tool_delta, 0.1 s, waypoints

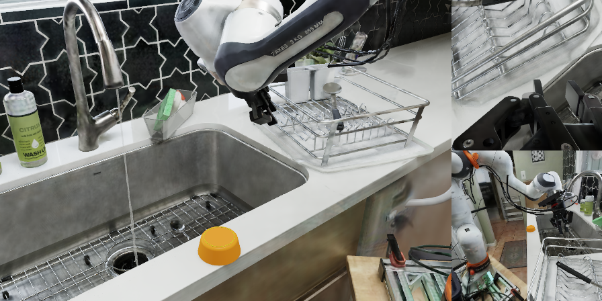R 103 376 895, 49 76 43, 0 49 -87, 33. Camera 733, 0 46 89, 100 0 0

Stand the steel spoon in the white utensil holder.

R449523501488492515499
